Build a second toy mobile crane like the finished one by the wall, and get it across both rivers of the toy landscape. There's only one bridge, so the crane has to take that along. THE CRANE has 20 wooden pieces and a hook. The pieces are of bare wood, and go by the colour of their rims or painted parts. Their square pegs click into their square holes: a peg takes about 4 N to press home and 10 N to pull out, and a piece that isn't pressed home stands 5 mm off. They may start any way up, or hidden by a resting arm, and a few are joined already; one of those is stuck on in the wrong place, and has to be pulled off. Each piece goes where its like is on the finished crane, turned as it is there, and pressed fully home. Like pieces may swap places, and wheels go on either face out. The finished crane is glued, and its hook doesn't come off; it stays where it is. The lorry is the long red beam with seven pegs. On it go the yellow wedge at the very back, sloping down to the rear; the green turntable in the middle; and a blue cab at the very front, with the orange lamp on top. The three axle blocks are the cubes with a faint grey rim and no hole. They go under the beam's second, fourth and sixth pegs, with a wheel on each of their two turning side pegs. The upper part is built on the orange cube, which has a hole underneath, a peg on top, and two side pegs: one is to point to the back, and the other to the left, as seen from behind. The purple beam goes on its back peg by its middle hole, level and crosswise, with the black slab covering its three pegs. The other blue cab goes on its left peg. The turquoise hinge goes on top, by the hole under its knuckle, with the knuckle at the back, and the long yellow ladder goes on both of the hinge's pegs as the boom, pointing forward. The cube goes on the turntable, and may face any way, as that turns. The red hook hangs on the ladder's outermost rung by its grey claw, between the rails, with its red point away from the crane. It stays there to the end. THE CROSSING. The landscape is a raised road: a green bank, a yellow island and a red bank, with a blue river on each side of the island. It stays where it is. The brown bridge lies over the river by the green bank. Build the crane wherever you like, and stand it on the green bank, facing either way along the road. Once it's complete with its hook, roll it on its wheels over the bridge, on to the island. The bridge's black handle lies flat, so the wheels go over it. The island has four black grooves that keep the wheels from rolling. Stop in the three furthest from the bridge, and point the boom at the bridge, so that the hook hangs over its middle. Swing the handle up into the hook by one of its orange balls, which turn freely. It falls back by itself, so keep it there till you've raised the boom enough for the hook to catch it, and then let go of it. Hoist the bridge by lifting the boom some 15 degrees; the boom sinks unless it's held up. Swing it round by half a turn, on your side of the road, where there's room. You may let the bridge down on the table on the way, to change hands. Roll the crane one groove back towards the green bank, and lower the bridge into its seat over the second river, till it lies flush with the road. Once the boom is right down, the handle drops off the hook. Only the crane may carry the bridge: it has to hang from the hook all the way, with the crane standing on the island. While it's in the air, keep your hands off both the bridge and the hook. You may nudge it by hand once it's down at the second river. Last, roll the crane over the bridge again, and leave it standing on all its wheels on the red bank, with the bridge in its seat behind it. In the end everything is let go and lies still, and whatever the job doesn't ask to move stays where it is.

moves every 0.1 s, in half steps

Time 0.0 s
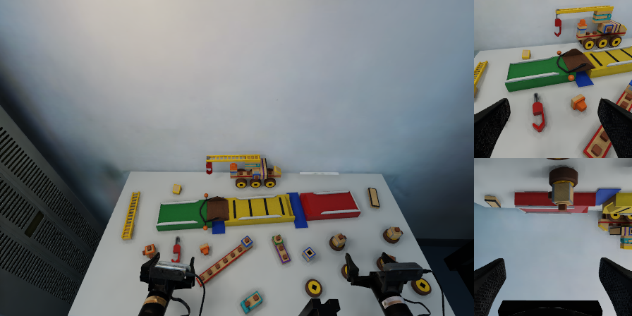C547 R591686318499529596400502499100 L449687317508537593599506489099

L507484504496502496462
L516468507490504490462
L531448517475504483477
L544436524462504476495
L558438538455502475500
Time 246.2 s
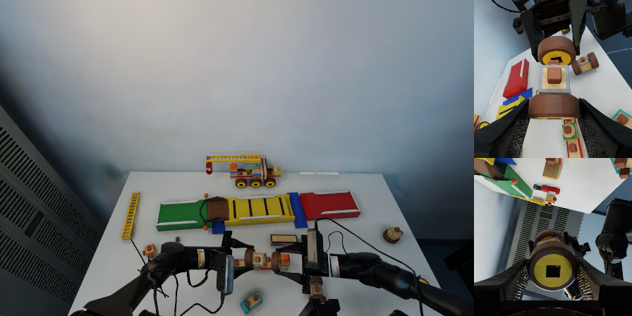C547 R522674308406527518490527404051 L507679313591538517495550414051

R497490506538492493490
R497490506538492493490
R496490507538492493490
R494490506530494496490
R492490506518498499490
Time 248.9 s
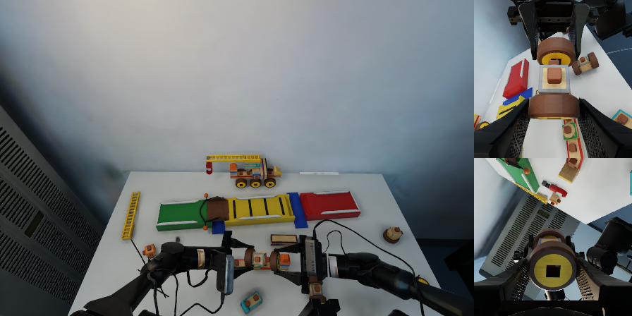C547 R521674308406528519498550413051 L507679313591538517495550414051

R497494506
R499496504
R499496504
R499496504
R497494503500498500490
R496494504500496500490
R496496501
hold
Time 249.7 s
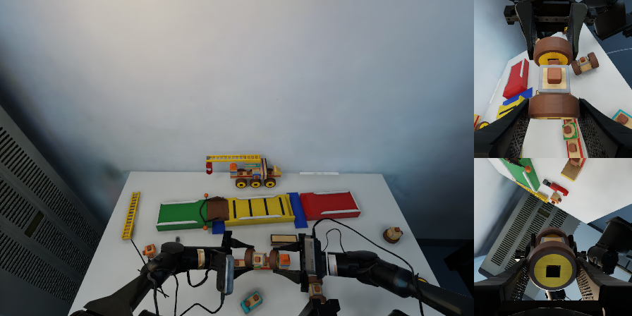C547 R521674308406528518498551414051 L507679313591538517495550414051

hold
hold
hold
hold
hold
hold
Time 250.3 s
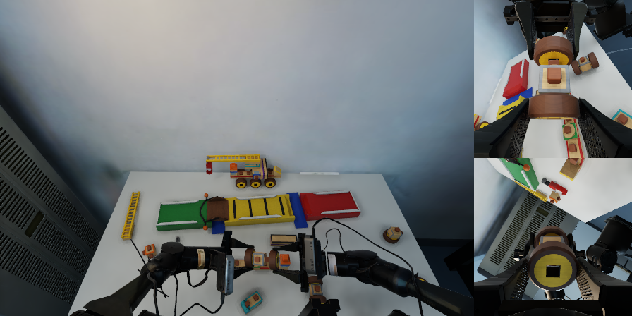C547 R521673308405527517499550414051 L507679313591538517495550414051

R499498501
hold
hold
hold
hold
R500500497
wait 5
R501502499
R501504496
R501502496
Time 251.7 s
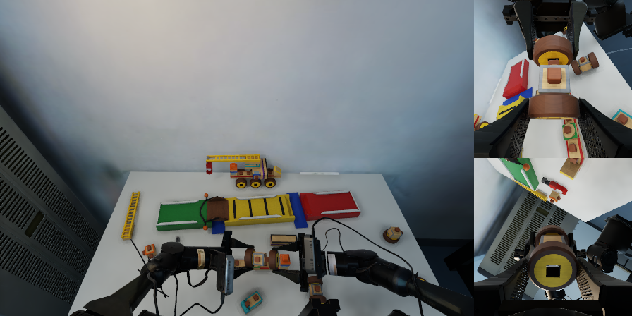C547 R520673308405527517499550414051 L507679313591538517495550414051

hold
hold
R501504499
R501504499
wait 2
R503502503
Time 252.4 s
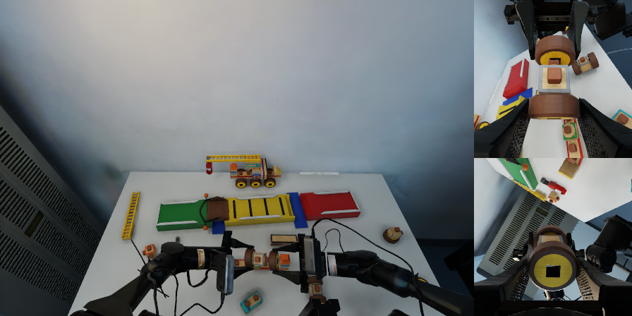C547 R520673308405528517499550413051 L507679313591538517495550414051

hold
hold
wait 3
R496500501
R492502503
R490506507501496501490
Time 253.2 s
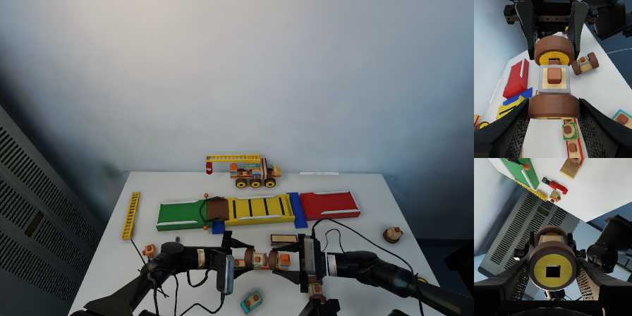C547 R520674308405527517499550414051 L507679313591538517495550414051

R490512510500492503490
R489512511500490503490
R487510510500490506490 L503494497
R489508509501492504490 L504492496
R487508507500492503490 L507490493
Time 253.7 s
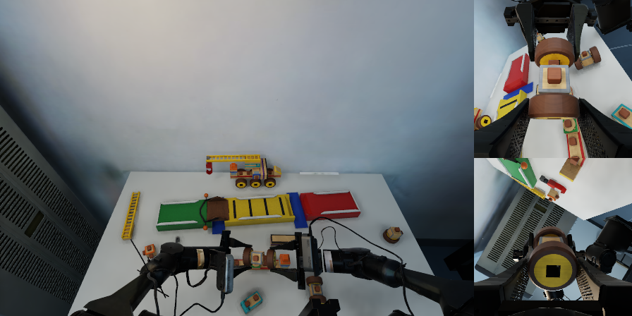C547 R519676310404525513501550414051 L505681314589540519496550413051

R486508509500494503490 L508488491500504494490
R486506506 L510486490500506494490
R489502503 L511484486501508493490
R492500500 L513480484500510492490
R490500499 L514480483500510492490
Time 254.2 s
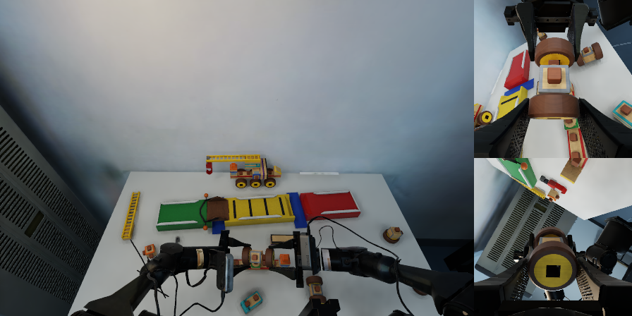C547 R518677311404524513501550413051 L504682315588542521497550413051

R490498499 L514480483500510492490
R490498499 L514480483500510492490
R490498499 L514480483500510492490
R492498497 L514480483500510492490
R499498499500498500490 L514480483500510492490
R504498499500500500490 L514480483500510492490
R506492494500504497490 L514480483500510492490
R507486487500504494490 L514482486500508492490
R508486486497506492490 L511484489501506493490
R510486484497508492490 L507490493
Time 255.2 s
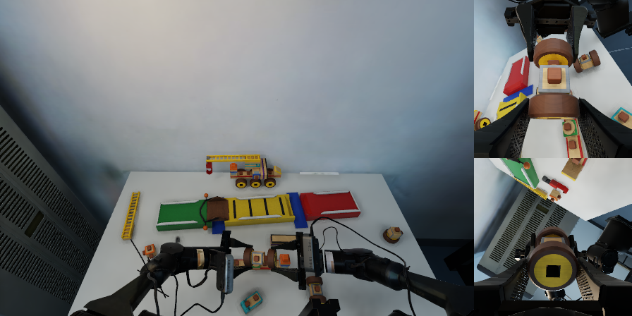C547 R520674309405525516499551414051 L506680313591538518496549413051

R513490487499506493490 L504496496
R514494491499504493490
R510500493 L497502506
R507504496 L496502507
R504504499 L496502510
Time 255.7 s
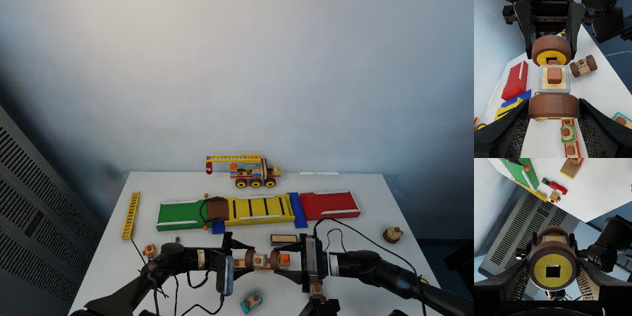C547 R521673308406528518499550414051 L507679312592537515495550413051

R499502501 L496504510
R496500501 L496504510
R493500501 L494504508
R490498501 L494504508
R492496503 L496504510
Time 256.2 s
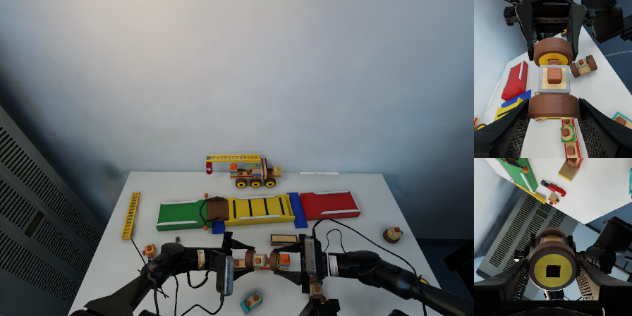C547 R521673307406529518499550414051 L507679312592537515495550413051

R494494506 L496504510
R496496507 L496504510
R494496506 L496504510
R494496506 L496504510
R496496507 L496504510
R497496506 L494504508
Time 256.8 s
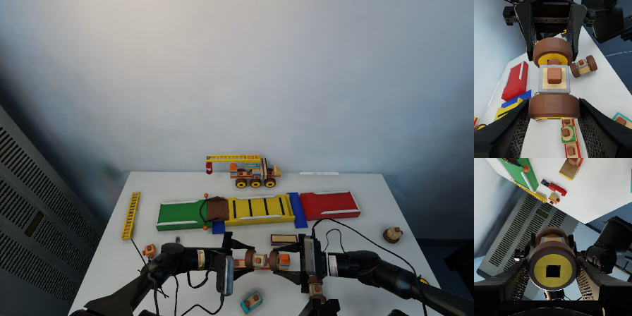C547 R521673308406529518499550414051 L507679312592536515495550413051

R496498504 L494504508
R496498504 L496504507
R496498504 L496502507
R496498504 L496502507
R496498504 L496502507
R497498506 L496502507
R497498506 L496502507
R496498504 L497502506
R496498504
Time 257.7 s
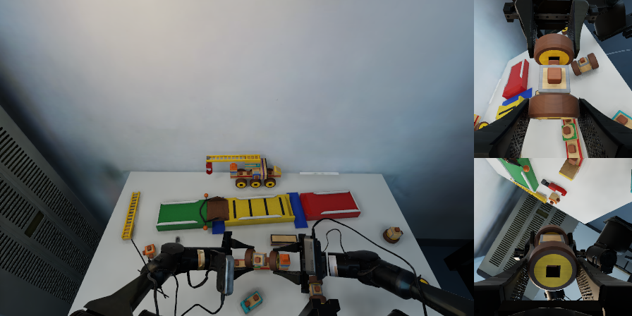C547 R521673308406529518499550414051 L507679313591537517495550414051

R496498504
R497498506
R496498504
R496498504
R496498504
R497498506
R497498506
R497498503
R497498503
R497500503
R497502506500498500490
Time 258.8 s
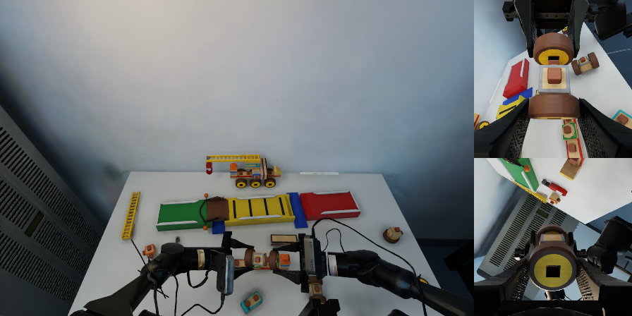C547 R521673308406529518499550414051 L507679313591538517496550414051

R497502506
R497500503
R499496501
R497494500
R497496500
R497496500
R497496500
R497496500
R497496500
R497496500
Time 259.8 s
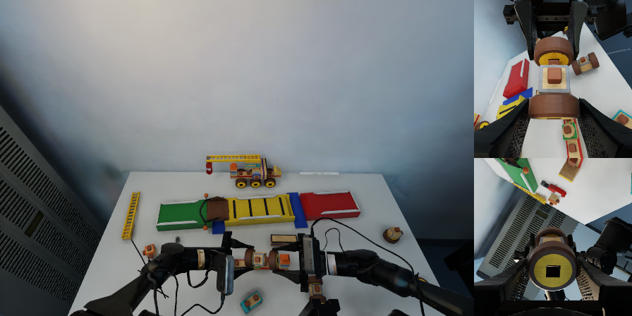C547 R520674308406529517499550413051 L507679313591538517496550414051

R497496500
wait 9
R500500497
hold
hold
hold
hold
hold
R497502500
R494502500
R493508504501498501490
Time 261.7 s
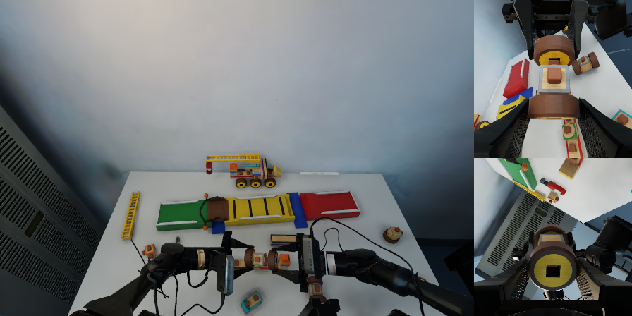C547 R520673308406529516500551414051 L507679313591538517496550414051

R493512513500496503490
R492512514499494504490
R490510513497494506490 L503496494
R490510510497494506490 L506494489499506496490
R489510511499496504490 L507492487499506496490
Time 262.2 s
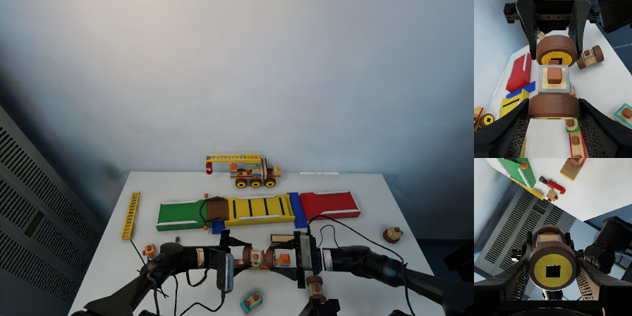C547 R519675310404527513503551414051 L505681315589540521498551414051

R487510510499496504490 L510490484499508496490
R489508506 L511488480497510494490
R492504503 L514486477497510492490
R493500501 L515484476497512492490
R494500500 L515482476497512492490
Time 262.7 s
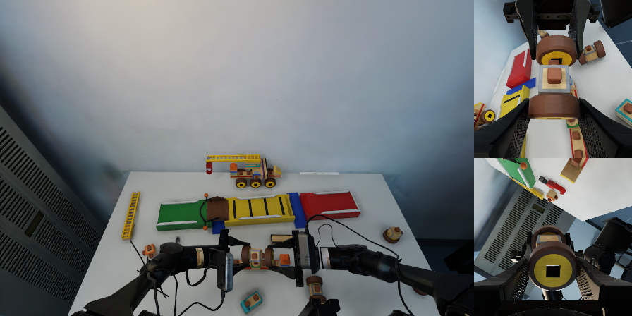C547 R518677311404526512503551414051 L504682316588542523498551414051

R494500500 L517482477496512490490
R494500500 L515482476497512492490
R494500500 L515482476499512490490
R494500500 L517482477499512490490
R501490490499504499490 L517482477499512490490
R510482482500508494490 L517482477499512490490
R510486484499508493490 L517484477499512490490
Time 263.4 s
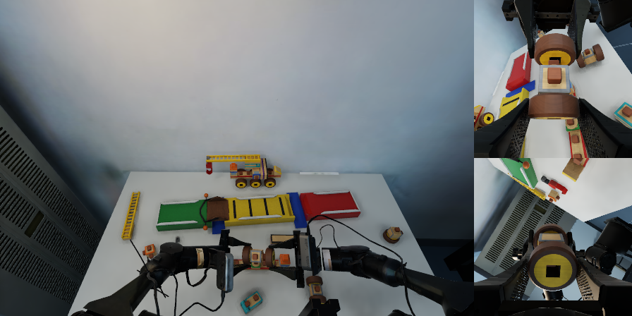C547 R518674310405527514502552415051 L505680315589540521497551414051

R508496491497504494490 L513488482499510493490
R504502499 L508492486499506496490
R504502504 L506494489497506497490
R503504506 L506496489
R503504508 L507494490
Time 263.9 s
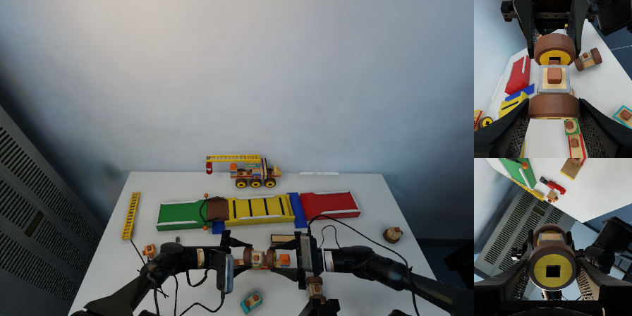C547 R519674309405528514503551414051 L506680314590539519496551414051

R503502508 L507494490
R501500507 L504496490
R496506507497500503490 L506498489
R492510509 L506498489
R493508507 L506496489
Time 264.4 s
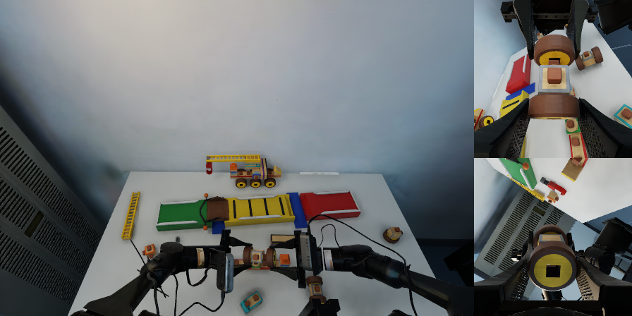C547 R519674310405528514503552415051 L505680315590540520497551414051

R494504506 L507494487499506496490
R497504503 L508492483497506494490
R497504503 L508494483497506494490
R497504503 L508494483497508494490
R497504503 L508494483497508494490
R497502503 L508492483497508494490
R497502503 L508492483497508494490
R499504501 L510492482497508494490
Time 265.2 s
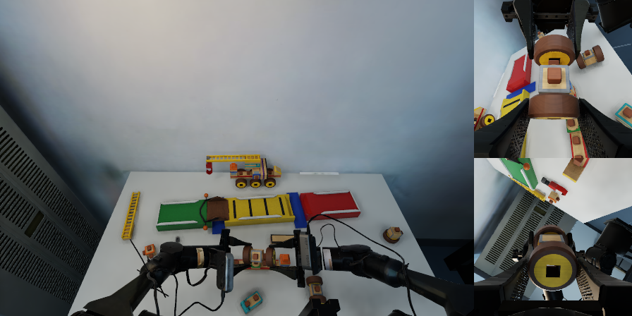C547 R519674311405528514502552414051 L505680315589540521497551414051

R497504500 L510494482497508494490
R500498497 L510494482497508494490
R503492492500502497490 L510492482497508494490
R503494492 L510492482497508494490
R504496493 L508494483497508494490
R504496499 L508496486497506497490
R503496500 L508496486497506497490
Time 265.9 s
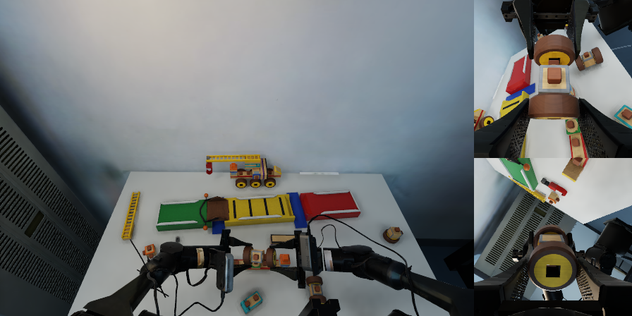C547 R519674310405529515502552414051 L505680315590539520497551414051

R504500501 L507496487497506497490
R503504503 L507496487497506497490
R503502503 L507496487497504497490
R501500504 L507496487497504497490
R497504506500500500490 L507496487497506497490
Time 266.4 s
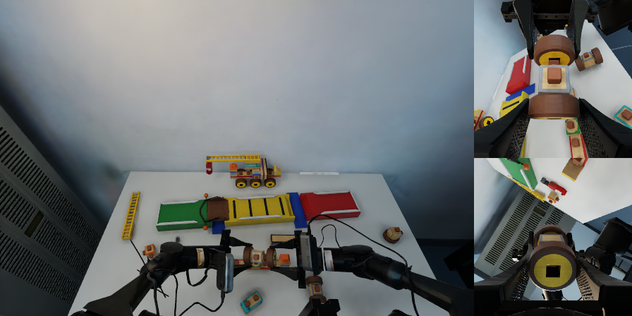C547 R519674310405528515502552414051 L506680315590539520497551414051

R493508507500498503490 L507498487497506497490
R494506506 L507496487497506497490
R496504504 L507494484497506494490
R497502503 L510492482497508494490
L510492482497508494490
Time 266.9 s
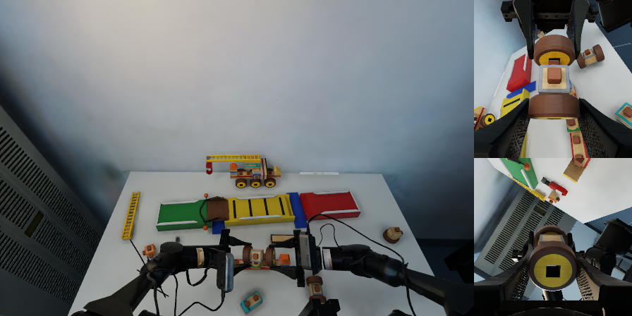C547 R519675311405528514503552415051 L505680316589540521497551414051

L510492482497508494490
L510492482497508494490
L510492482497508494490
L510492482497508494490
R503494494499502499490 L510492482497508494490
R507488487499504496490 L510492482497508494490
R507490487499504496490 L510492482497508494490
R506496492 L507496484496506496490
R504498499 L504498490
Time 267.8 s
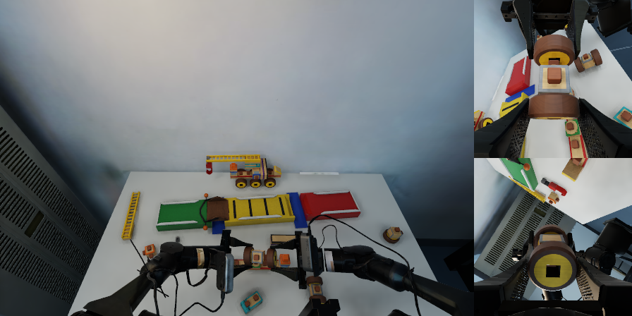C547 R519673309406529515502552415051 L506679314590538519497551414051

R503498503 L503500492
R504502504 L503500492
R504506504 L503500492
R503504506 L503500492
R503502506 L504500493
R497506506 L504500493
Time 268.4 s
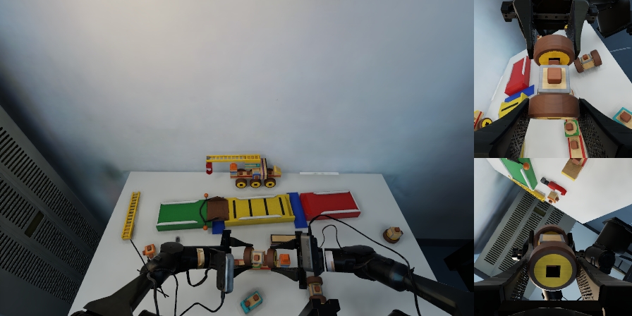C547 R519673309405529515503552415051 L506679314590538519497550414051

R493508507501500501490 L503500494
R493508507 L503500494
R496506507 L503498492
R497504503 L506496489500506497490
L507496487500506497490
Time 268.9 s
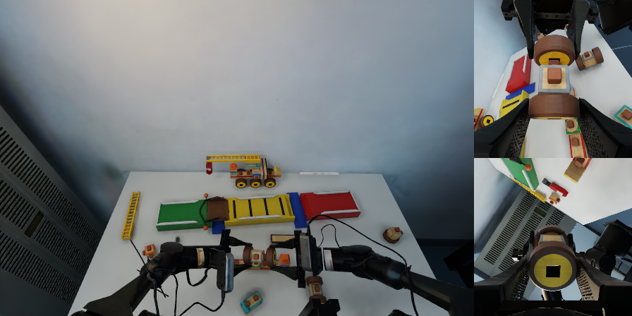C547 R519674310405529515503554416051 L505680315590539520497551414051

L507496487500506497490
L507496487499506496490
L507496487499506496490
L506496486500506497490
R500502503496500501490 L507496487500506497490
R503502503496500504490 L507496487499506496490
R503502503496500504490 L506496486499506496490
R504502501496498504490 L507496487500506497490
R503502503 L507496487500506497490
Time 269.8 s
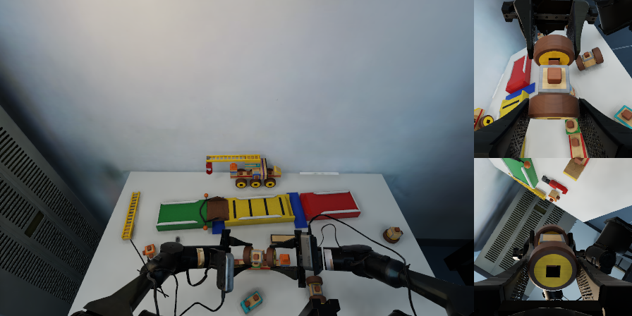C547 R519674310405527514502552415051 L506680315590539520497550414051

R503502503 L507496487500506497490
R501504501 L504496487500506497490
R501504501 L506496489500506497490
R501504501 L506496489500506497490
R501504501 L504496487500506497490
R501504501 L506496489500506497490
R501504501 L506496489500506497490
R504502501 L506496489500506497490
R507500499 L504496487500506497490
R508500500 L506496489500506497490
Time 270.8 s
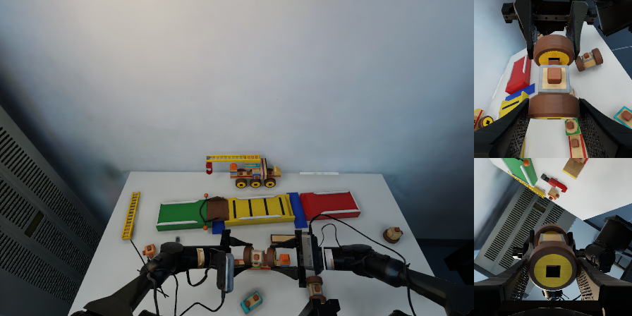C547 R519674310404526513503552415051 L506680315590539520497550414051

R508500500 L504498490
R506502503 L503498492
R503504503 L501500493
R500504503499504499490 L501502496
R499506504499506499490 L501500496
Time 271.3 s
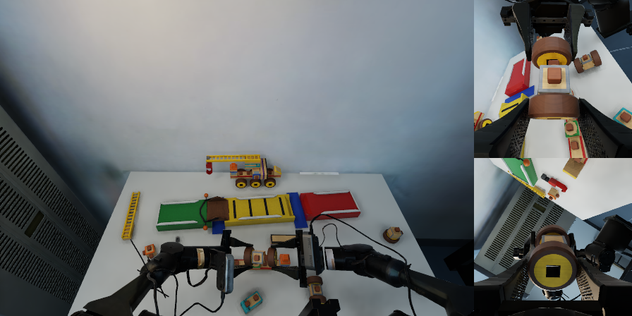C547 R520673310404526513503552415051 L506679314591538519496551414051

R500506506497506497490 L501500496
R500506506499506499490 L501500496
R500504506 L503500494
R501504504 L503500494
R501504504 L503498494
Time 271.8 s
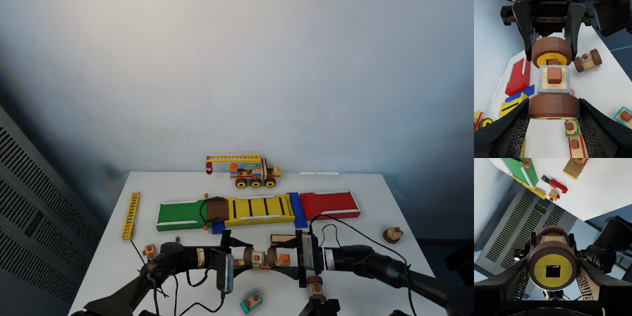C547 R519674310405526514502552414051 L506679314590539519496551414051

R501504504 L503498494
R501504504 L503498494
R501504504 L503498494
R504502501499502499490 L503498494
R507498499500500500490 L503498494
R508498500 L503498494
R507498499 L503500494
R503500500
R500504500499504499490
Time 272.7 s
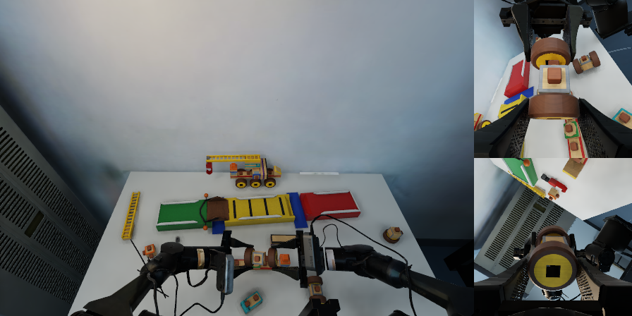C547 R520673310404526513503552415051 L506679313591538518496551414051

R499504499499506499490
R499506501499508499490
R499506501499508499490
R499504501
hold
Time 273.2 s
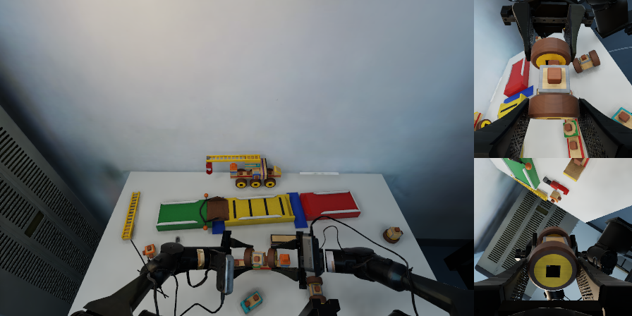C547 R520674310405527516500552415051 L506680313591538518496551414051

hold
R504502501
R508498500
R508498500500500500490
R507500499
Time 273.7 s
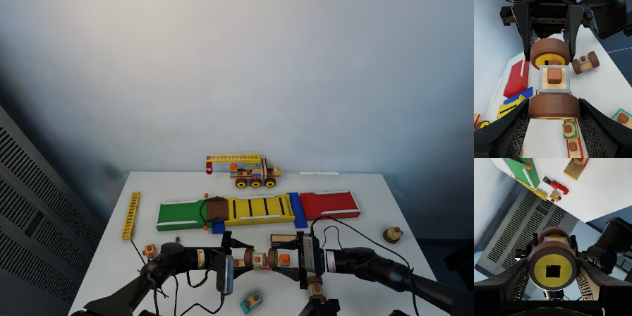C547 R520674310405527516501553415051 L506679313591538517495551414051

R503502500
R500504500499502499490
R499506499
R497506500496504499490
R497506500
R499506499
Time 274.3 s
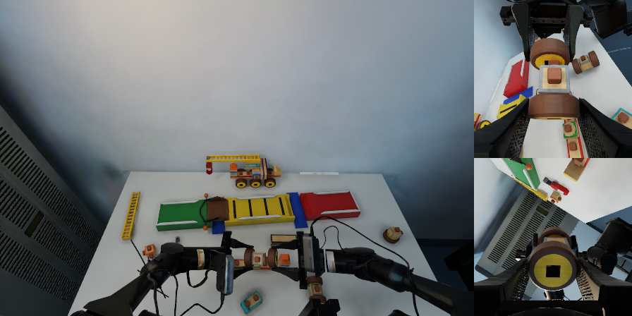C547 R520674310405527516500553415051 L506679313591538517495551414051

R499504499
R499504499
R500504497
R500504497
R500504497
R500504497
R504502499
R507498499
R507498499500500500490
R507498499
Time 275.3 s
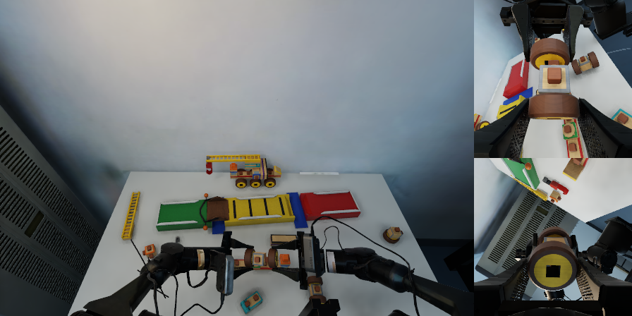C547 R520673309405527516500552415051 L507679313591538517495551414051

R504500496499502499490
R501502490 L499500504
R500504492 L499502504
R497504494 L497502506
R497504497 L497502506
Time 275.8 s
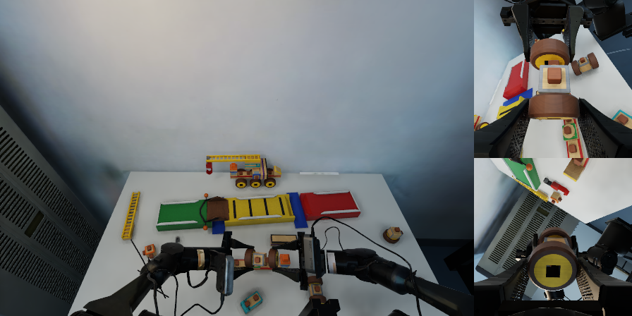C547 R520673309405527517500553415051 L507679313591537517495551414051

R499504496 L497502506
R499504496 L499502504
R499504496 L499502504
R500504494 L499502504
R499504496 L499502504
R499504496 L499502504
R499504496 L499502504
R503502497 L499502504
R507500499500500500490 L499502504
R508498500 L499502504
R507498499 L499502504
R504500493499502499490 L497502506
